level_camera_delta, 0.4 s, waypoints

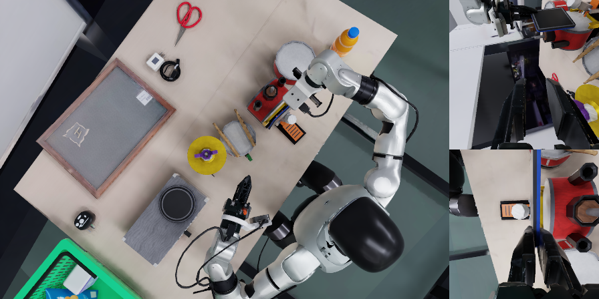R 194 990 232, -23 94 -27, -69 4 72, 6. L 51 907 9, 33 25 91, -17 96 -20, 20. Camera 1194, 0 100 10, 100 0 0

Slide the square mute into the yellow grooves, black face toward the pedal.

R498544516511495493494 L500501499500500500501
